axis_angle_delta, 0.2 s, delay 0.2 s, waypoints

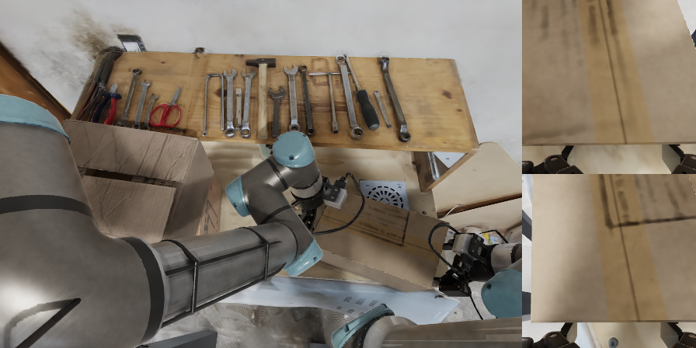R 320 -460 115, 13 27 -95, 91 -41 1, 88. L 422 -166 118, -12 -28 -95, -91 42 -1, 87. Camera 171 -66 886, 43 8 -90, 8 -100 -5

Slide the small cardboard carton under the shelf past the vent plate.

right position: 0.0 0.4 0.6; rotation: 0.30 -0.02 0.95 0.7
left position: -0.1 -0.3 0.6; rotation: -0.67 0.36 -0.66 0.2
